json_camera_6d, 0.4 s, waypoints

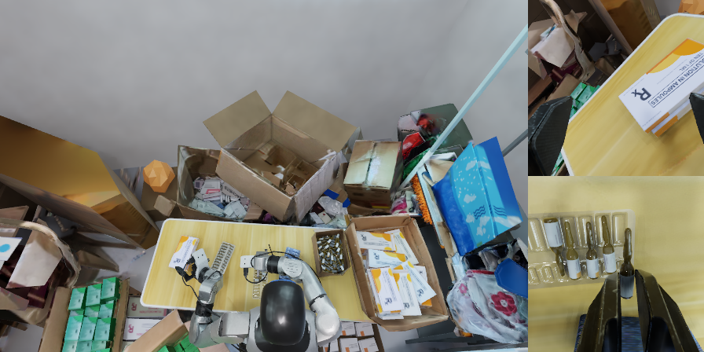R -7 397 1188, 1 45 89, 5 -89 45, 9. L -317 353 1101, -79 -21 58, 62 -24 75, 81. Camera 1249, 0 -57 -82
{"right": {"position": [-0.007, 0.397, 1.188], "rotation": [-0.999, -0.039, 0.027, 0.047, -0.891, 0.452], "gripper": 0.009}, "left": {"position": [-0.317, 0.353, 1.101], "rotation": [0.015, -0.947, -0.321, 0.617, -0.244, 0.748], "gripper": 0.081}}

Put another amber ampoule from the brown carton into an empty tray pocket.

{"right": {"position": [-0.005, 0.401, 1.196], "rotation": [-0.999, -0.036, 0.031, 0.046, -0.891, 0.451], "gripper": 0.002}, "left": {"position": [-0.317, 0.352, 1.101], "rotation": [0.021, -0.948, -0.319, 0.617, -0.239, 0.750], "gripper": 0.082}}
